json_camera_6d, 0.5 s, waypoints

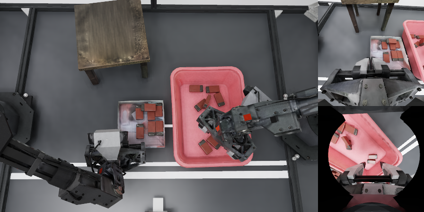R 165 91 733, -1 30 95, 71 67 -20, 56. L -115 81 749, -4 -53 85, 100 -5 2, 2. Camera 795, 1 -29 -96
{"right": {"position": [0.165, 0.091, 0.733], "rotation": [0.700, -0.680, 0.220, 0.714, 0.670, -0.203], "gripper": 0.056}, "left": {"position": [-0.115, 0.081, 0.749], "rotation": [-0.036, -0.849, -0.527, 0.998, -0.053, 0.018], "gripper": 0.002}}

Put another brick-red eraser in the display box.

{"right": {"position": [0.166, 0.107, 0.787], "rotation": [0.716, -0.668, 0.202, 0.698, 0.681, -0.224], "gripper": 0.056}, "left": {"position": [-0.115, 0.081, 0.749], "rotation": [-0.036, -0.849, -0.528, 0.998, -0.054, 0.018], "gripper": 0.000}}
